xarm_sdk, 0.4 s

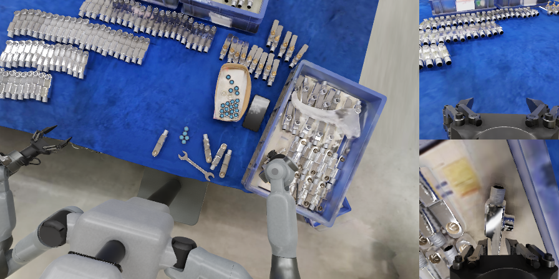R 444 -531 68, 21 -24 -95, 53 84 -10, 31. L 292 450 120, 75 -32 -58, -37 -93 3, 89. Camera 398 -209 1053, 4 1 -100, 26 -97 0
right.set_servo_cartesian([443.7, -530.6, 68.3, -174.2, 18.0, 149.6])
right.set_gripper_position(299)
left.set_servo_cartesian([291.9, 450.0, 120.3, 176.8, -54.4, -19.4])
left.set_gripper_position(850)

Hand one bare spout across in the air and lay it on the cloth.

right.set_servo_cartesian([444.7, -527.1, 90.5, -174.6, 18.4, 149.6])
right.set_gripper_position(308)
